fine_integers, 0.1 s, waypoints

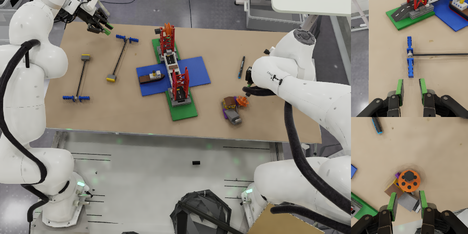R 382 -343 117, 9 15 -98, -49 -85 -18, 35. L 717 304 58, -16 -75 -64, -98 21 0, 27. Camera -224 -27 1051, 44 0 -90, 4 -100 2
38162,-34307,11696,-28672,7721,-682,3522,71732,30395,5798,14944,-18427,6966,2674

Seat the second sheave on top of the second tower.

39179,-35088,11540,-28516,8087,-551,3521,71754,30428,5760,14919,-18443,6962,2684
